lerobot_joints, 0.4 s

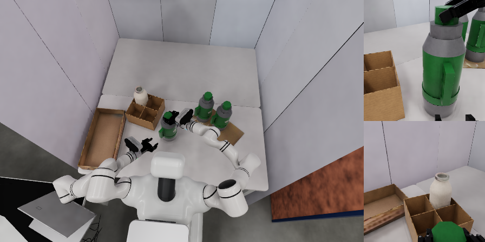R joints 40 99 -117 -92 -125 -36 173, 452 60 269, 50 73 -47, 82 -57 0, 46. L joints 6 -85 139 106 20 -11 -54, 333 137 134, 69 -48 -54, -57 -82 0, 44. Camera -128 -49 1354, 46 2 -89, 9 -100 2
{"right_j1.pos": 40.4, "right_j2.pos": 99.3, "right_j3.pos": -117.5, "right_j4.pos": -91.6, "right_j5.pos": -125.1, "right_j6.pos": -35.8, "right_j7.pos": 173.2, "right_grip.pos": 73, "left_j1.pos": 6.3, "left_j2.pos": -85.2, "left_j3.pos": 138.7, "left_j4.pos": 105.9, "left_j5.pos": 19.7, "left_j6.pos": -11.0, "left_j7.pos": -53.9, "left_grip.pos": 69}

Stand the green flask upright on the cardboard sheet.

{"right_j1.pos": 40.7, "right_j2.pos": 98.9, "right_j3.pos": -116.4, "right_j4.pos": -92.4, "right_j5.pos": -124.7, "right_j6.pos": -37.4, "right_j7.pos": 173.5, "right_grip.pos": 1, "left_j1.pos": 6.3, "left_j2.pos": -85.2, "left_j3.pos": 138.7, "left_j4.pos": 105.9, "left_j5.pos": 19.7, "left_j6.pos": -11.0, "left_j7.pos": -53.9, "left_grip.pos": 69}
